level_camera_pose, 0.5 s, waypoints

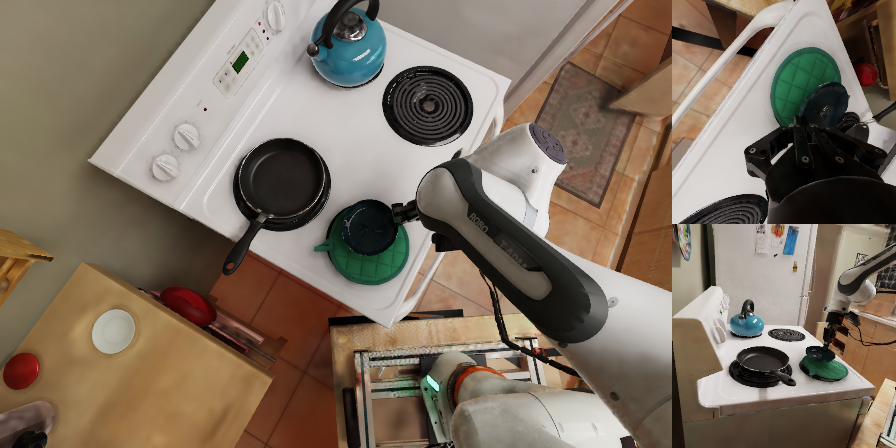R 143 682 164, -41 91 -9, -89 -42 -15, 7. Camera 749, 1 97 22, 100 -1 0
R536670291459591491411458485007

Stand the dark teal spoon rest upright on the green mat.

R536673284458590492411457483000
